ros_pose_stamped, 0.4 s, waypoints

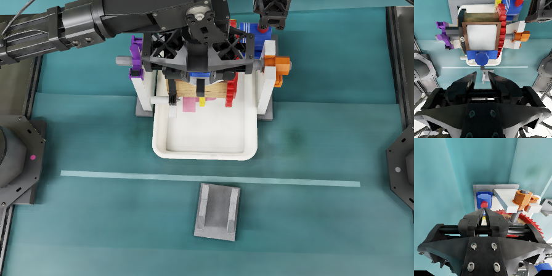R 277 -96 163, 0 0 -100, -100 1 0, 0. L 91 26 266, 8 1 -100, -1 -100 -1, 31. Camera -176 0 785, 30 2 -95, 3 -100 -1
right_pose: {position: {x: 0.2773, y: -0.0964, z: 0.1633}, orientation: {x: 0.704, y: -0.710, z: -0.001, w: 0.001}}
right_gripper: {position: 0.0000}
left_pose: {position: {x: 0.0910, y: 0.0257, z: 0.2664}, orientation: {x: -0.999, y: 0.004, z: -0.041, w: 0.004}}
left_gripper: {position: 0.0306}

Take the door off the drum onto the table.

left_pose: {position: {x: 0.0898, y: 0.0249, z: 0.2197}, orientation: {x: -0.999, y: 0.013, z: -0.043, w: 0.006}}
left_gripper: {position: 0.0300}
